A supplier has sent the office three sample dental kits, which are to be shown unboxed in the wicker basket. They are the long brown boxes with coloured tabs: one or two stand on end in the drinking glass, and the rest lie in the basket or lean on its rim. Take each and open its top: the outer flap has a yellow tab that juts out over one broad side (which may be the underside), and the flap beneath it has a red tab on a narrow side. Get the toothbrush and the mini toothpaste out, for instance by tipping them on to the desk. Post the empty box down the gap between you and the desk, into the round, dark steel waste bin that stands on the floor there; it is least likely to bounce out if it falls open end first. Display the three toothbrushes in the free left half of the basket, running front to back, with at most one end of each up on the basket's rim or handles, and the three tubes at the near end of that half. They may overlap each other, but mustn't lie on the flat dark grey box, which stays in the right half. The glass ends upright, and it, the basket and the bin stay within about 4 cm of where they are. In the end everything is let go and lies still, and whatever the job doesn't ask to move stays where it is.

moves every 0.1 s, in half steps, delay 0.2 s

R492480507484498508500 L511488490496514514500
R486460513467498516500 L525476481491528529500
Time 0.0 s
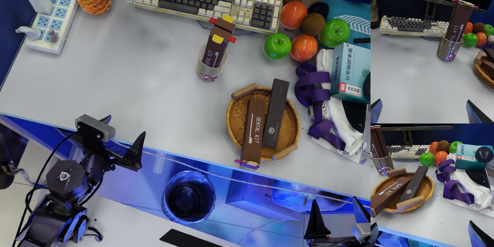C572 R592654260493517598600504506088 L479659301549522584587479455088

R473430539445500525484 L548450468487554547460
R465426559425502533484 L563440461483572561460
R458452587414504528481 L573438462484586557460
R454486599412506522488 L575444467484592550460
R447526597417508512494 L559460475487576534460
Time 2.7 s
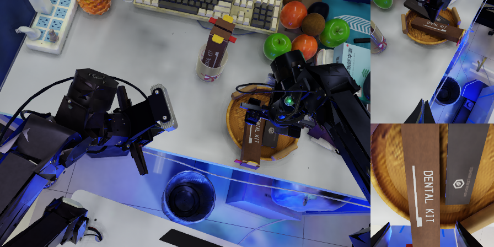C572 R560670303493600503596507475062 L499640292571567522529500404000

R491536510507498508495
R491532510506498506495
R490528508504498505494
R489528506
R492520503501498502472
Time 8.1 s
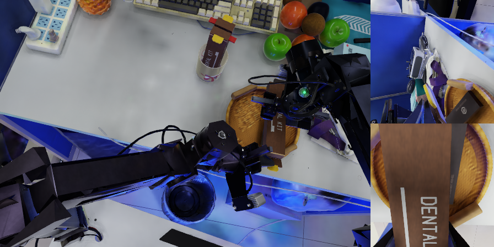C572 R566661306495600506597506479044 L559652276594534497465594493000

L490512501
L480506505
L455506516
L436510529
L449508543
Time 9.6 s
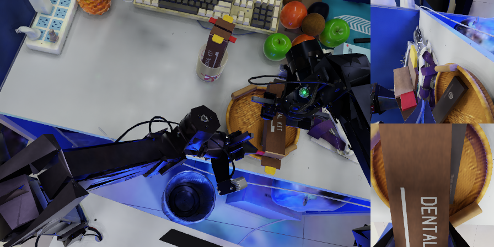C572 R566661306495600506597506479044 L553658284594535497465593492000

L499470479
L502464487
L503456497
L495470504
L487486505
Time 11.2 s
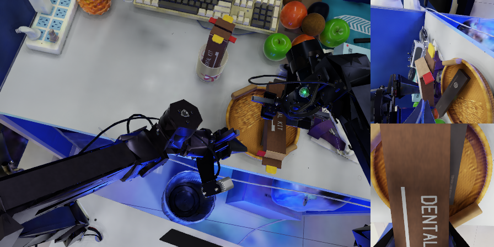C572 R566661306495600507598506479044 L544649284594534497466594492000

L530528519
L536514511
L537502502
L530494500
L522494503
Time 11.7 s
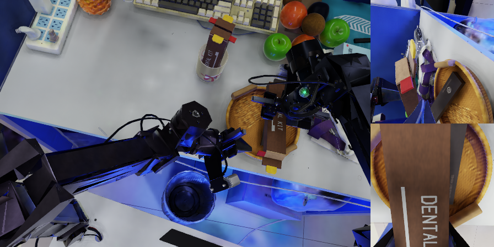C572 R566661306495600506598506479044 L550657286594534496465593491000

L511494496
L502492489
L499488485
L498484482
L500478483
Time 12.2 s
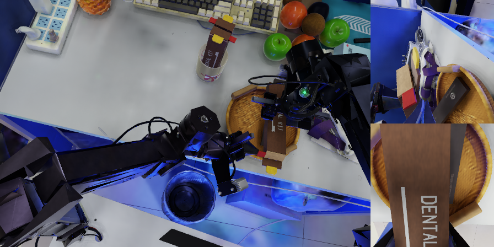C572 R566661305495600506598506479044 L553656284594534497466594491000

L500474483
L501470491
L501466497
L495474504
L487482506
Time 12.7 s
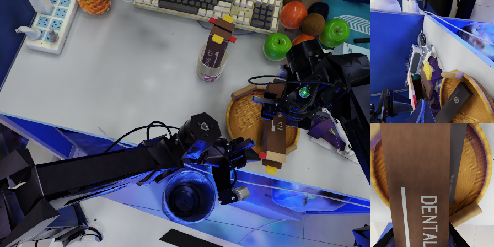C572 R566661306495600506598506479044 L553652280594534496466594491000

L462486519
L438488528
L455496518
L484500501
L499502496
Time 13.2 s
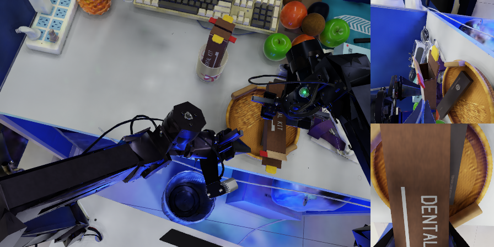C572 R566661306495600507598506479044 L545648284594533498467594491000

hold
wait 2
R511492519506514498490 L476492504496498501500
R524486538513528494490 L453484506492496501500
R547496568523552488490 L440486521467478507500
R564510588531570485490 L437492532440462517500
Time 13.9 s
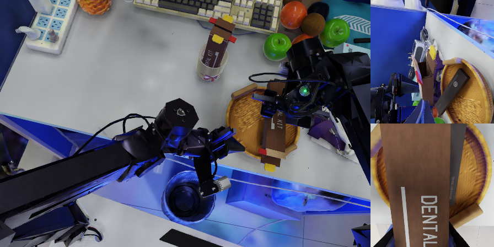C572 R566660308496599509597507475044 L541647284594533498467594490000

R563538595536566483490 L433496538422450521500
R552556588538556482490 L428496538418444520500
R508544567537514472490 L423496529417438516500
R471520550532476464490 L421496521416436514500
R451484530534460463490 L419494511417434512500
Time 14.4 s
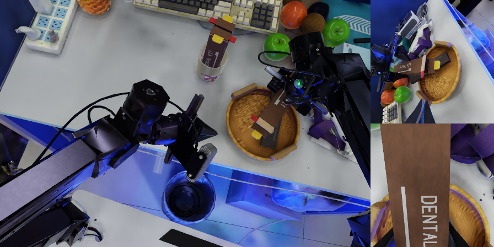C572 R577668325517594529579505438044 L525643292589545510470573438000

R458456519539462465490 L417496504419432511500
R467440516543468466490 L419496492425434509500
R469440515546468467490 L423496486431436507500
R470450512539472472490 L442498486447452506500
R475454513532478476490 L459500491461464503500
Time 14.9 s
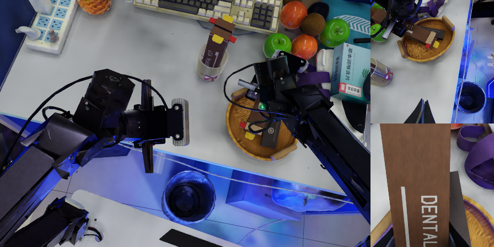C572 R567667328527578557593496462044 L506641293576561521510521403000

R491466512521490486490 L477502495480480503500
R501476508513498494490 L491500499492492501500
R507484508507502495490
R506486506505502496490
R506488504
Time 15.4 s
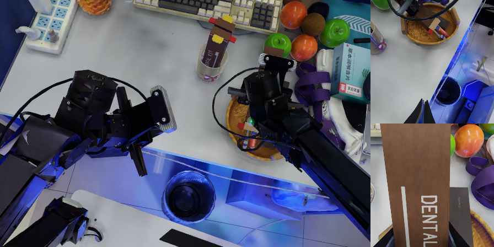C572 R562662329526565571596490474044 L499640291571567522529501404000

R506488504
R507482514
R508476523
R507478527
R509490525
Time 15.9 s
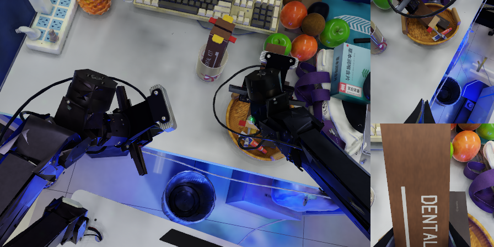C572 R562659330527563573596490473044 L499640292571567522529501404000

R511498532
R514496542497500499490
R518498551500500500490
R520500557
R518496559502500499490
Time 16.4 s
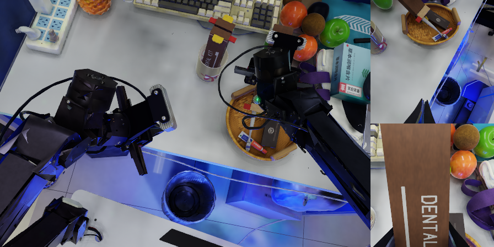C572 R565654340529561574595490472044 L499640292571567522529500404000

R518494557502502499490
R515488556506502498490
R515484554508500497490
R513484549509500497490
R511486545511498496490
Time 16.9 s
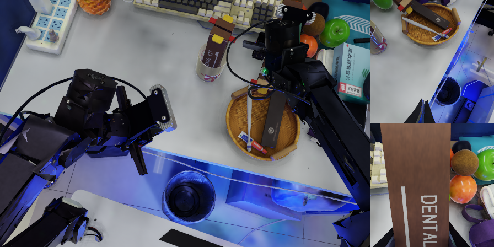C572 R570650354531557576595491469044 L499640292571567522529500404000

R505496526505498496490
R502500512
R499504503
R500506500
R500508500
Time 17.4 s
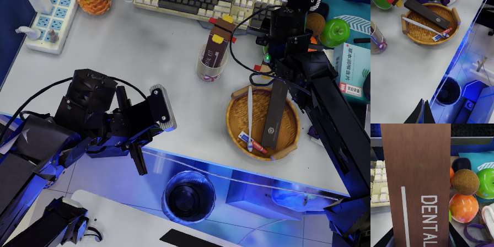C572 R572646361531552579595491469044 L499640292571567522529500404000

R500508500
R500508500
R500506500
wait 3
R493478492503498501490
R485452482503496503490
R446422468515476514490
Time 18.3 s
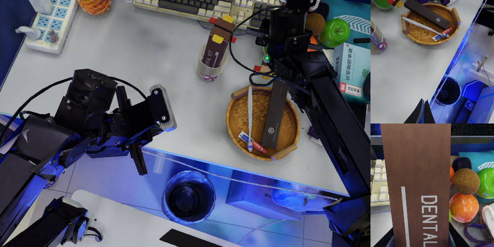C572 R572647361531553579595490469044 L499640292571567522529500404000

R409402458526456527490
R394402444536444532490
R397412428538442529490
R411428408538444525490
R418438393540446524490
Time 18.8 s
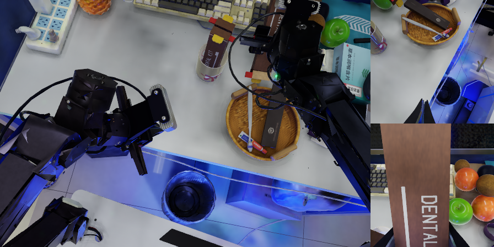C572 R558634350503545589600506494044 L499640292571567522529500404000

R431454382539448520490
R440466377540450518490
R452480373539454516490
R457488371537456515490
R467496370536458511490
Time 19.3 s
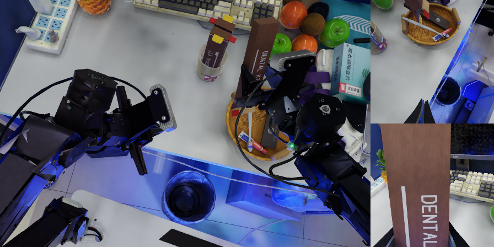C572 R543629322461520590592518536044 L499640292571567522529500404000

R475502367535460509490
R481510367535464509490
R483512366534464507490
R489512370532466508490
R494514373532468506490
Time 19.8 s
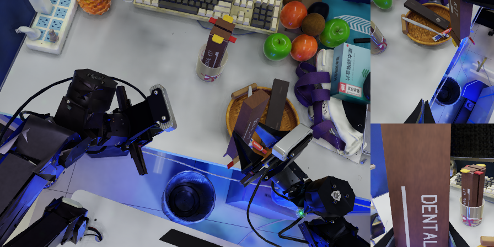C572 R537636291435498576575512565044 L499640292571567522529500404000

R497508399527476505490
R495502425521482505490
R497492461514490504490
R498490482509494501490
R497494492
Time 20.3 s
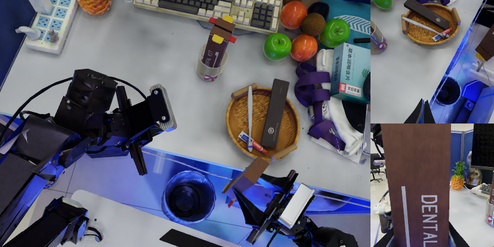C572 R537640268422484561562503579044 L499640292571567522529500404000

R498496494
R498496494
R498498494
R499498496
hold
hold
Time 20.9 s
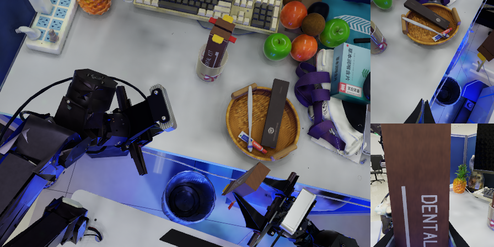C572 R536640267422482559560501580044 L499640292571567522529500404000

hold
R500500500500500500523
R500500500500500500523
R500500500500500500516
hold
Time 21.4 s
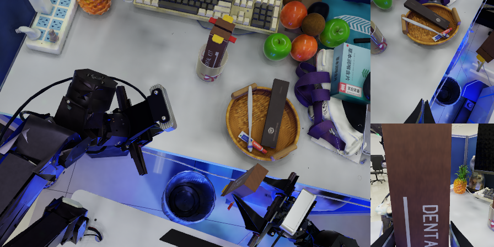C572 R536639267421482559560500580056 L499640292571567522529500404000

hold
hold
hold
R497498527488504513500
R492494556474510524500
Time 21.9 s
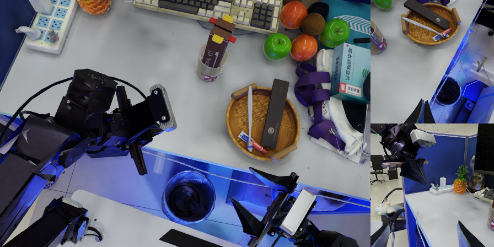C572 R536639267421482559560500580065 L499640292571567522529500404000

R491488596456518543500
R488488623441524556500
R489496637433526570500
R489500639431526577500
R490506635436528584500
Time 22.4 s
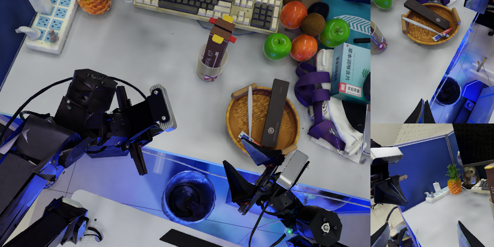C572 R533636286434479572563538568065 L499640292571567522529500404000

R490508629440530591500
R490514618448530594500
R491516609453530597500
R493522596463530600500
R492524587470532602500
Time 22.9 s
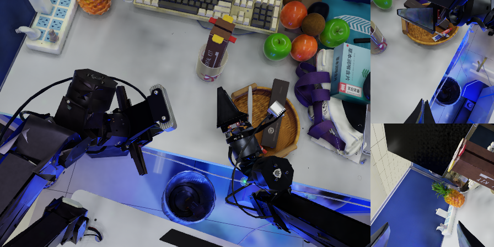C572 R528637316467482593526593527065 L499640292571567522529500404000

R491530573477534603500
R492532562483536603500
R493536547494536604500
R495538535499538602500
R495542521508540601500
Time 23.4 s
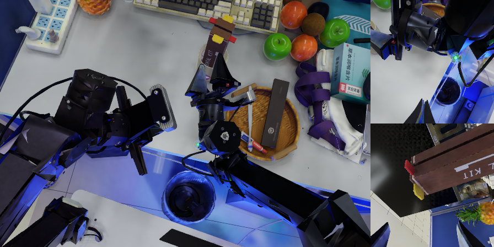C572 R524642335507488599454588513065 L499640292571567522529500404000

R498526507507526563500
R504514499503512527500
R509500501501504508500
R507496502
R505498502
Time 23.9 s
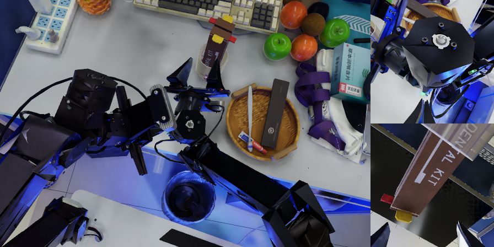C572 R522648339531495595421554529065 L499640292571567522529500404000

R503498501
R503498501
R502496499
R503496501
R500496500
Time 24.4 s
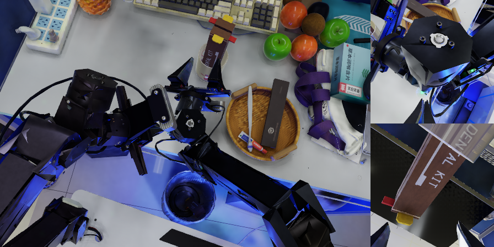C572 R523648339532495595421554529065 L499640292571567522529500404000

R500496500
R500496500
R500496500
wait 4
L494498483510508509500
L488496464519514517500
R499506498505502513500 L471496447533524527500
R501512497509506525500 L459500438539530533500
R501522496514508540500 L461502450533528529500
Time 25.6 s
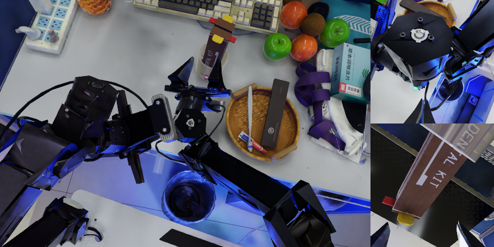C572 R523648339532495595420553530065 L498639287568569523523510403000

R500534494515510548500 L465504468527520522500
R500538494515510554500 L480506486515510514500
R502536493517510554500 L490504497507504508500
R502534495513508544500 L496504501
R501530496509506533500 L496504501
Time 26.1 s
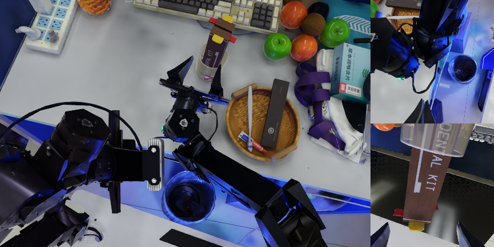C572 R524650338540496591411519540065 L492638278562574527503532405000

R499520498504504518500 L497502503
R497516499500500506500
R497516499
R497516499
R497514499
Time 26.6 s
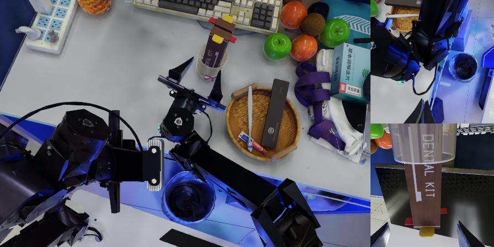C572 R524653338544499590410499544065 L491639278561575527502533405000

R497514499
R497512499
R497508499
R497504499
hold
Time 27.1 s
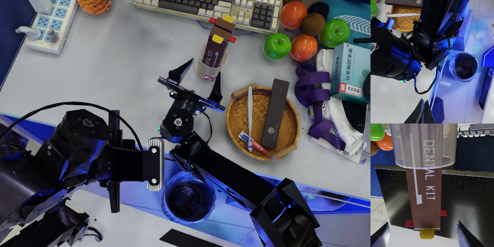C572 R524654338544499590410500544065 L491639278561575527502533406000

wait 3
R512508523500504500500
R522518545498506501500
R527518552
R532510550498504501500
R526502544501502502494
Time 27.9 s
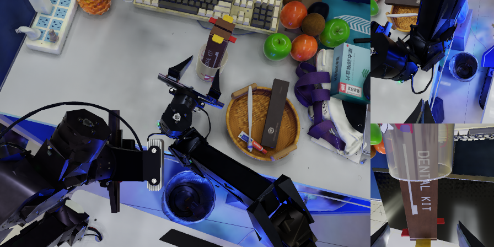C572 R526657342545500589411500545065 L491639278561575527502533406000

R518498538500500500494
R510498522500500500465
R508496510500502500468
R501496502500502500481
R500496500500500500485
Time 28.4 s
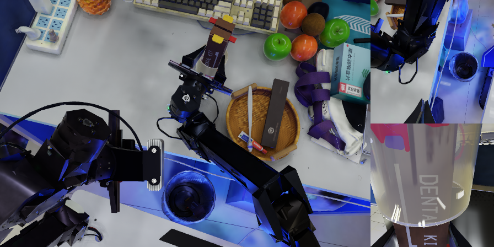C572 R531658351547501589411501547045 L491639278561575527502533406000

R502496499501500502485
R502496499501500502485
hold
hold
hold
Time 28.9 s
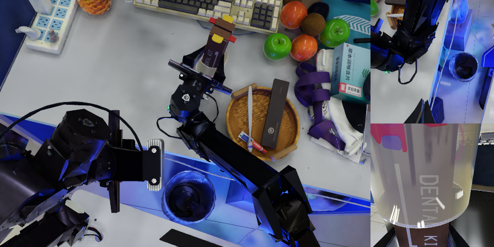C572 R531658351547501588412500547044 L491639278561575527502533406000

hold
hold
hold
R500474500
R500452500
R499424498
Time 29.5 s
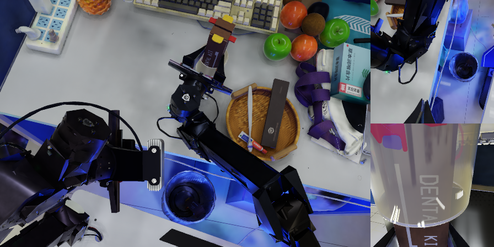C572 R531658351546501589411501546044 L491639278561575527502533406000

R499408496
R496394495
R496388495
R498406494
R501428496
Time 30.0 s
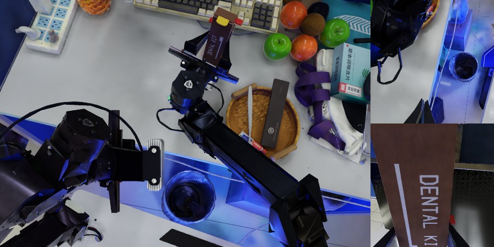C572 R530640351546501589411501546044 L491639278561575527502533406000

R501464497
R499486498
R499492498
R499490498
R500492500
